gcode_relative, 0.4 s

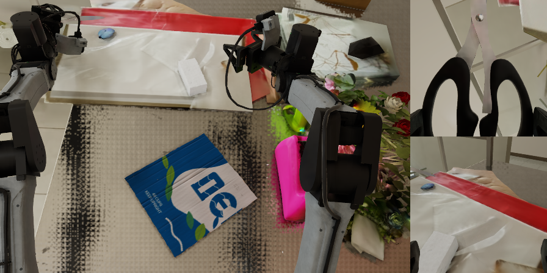R 645 -157 180, 76 61 -21, 63 -78 -1, 98. L 738 370 125, 97 18 -17, -22 30 -93, 85. Camera 10 -3 714, 53 -9 -84, -1 -100 9

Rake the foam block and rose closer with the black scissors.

T2 G91 G1 X0.2 Y0.0 Z0.7 A0.1 B-0.1 C-0.4 S43.0
